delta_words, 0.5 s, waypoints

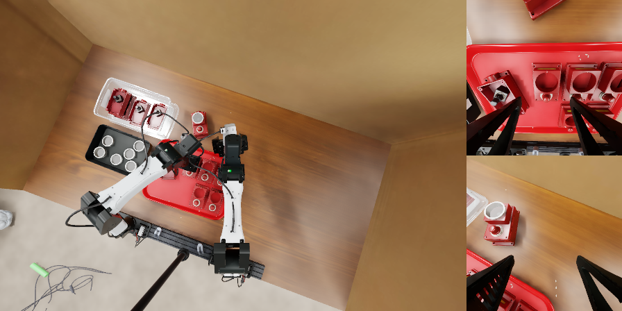R -21 824 168, -9 74 67, 99 0 14, 92. L -202 850 65, 0 100 1, 95 0 -30, 74. Camera 944, 0 99 11, 100 0 0

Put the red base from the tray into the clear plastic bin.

R left 121 up 12 away 33 tipaway 2 cw 1 open 1 L left 87 up 33 near 8 tipaway 26 ccw 15 tipright 3 open 20
